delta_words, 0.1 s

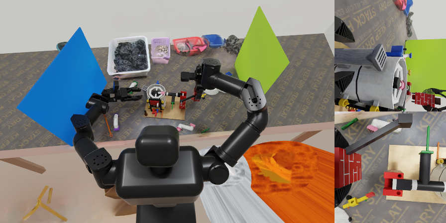R 176 972 666, -7 100 -1, 4 1 100, 48. L -201 1081 757, 93 25 25, 26 -1 -97, 50. Camera 1178, -1 87 49, 100 1 0

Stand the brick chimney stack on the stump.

R left 32 up 18 away 17 cw 2 close 44 L close 1
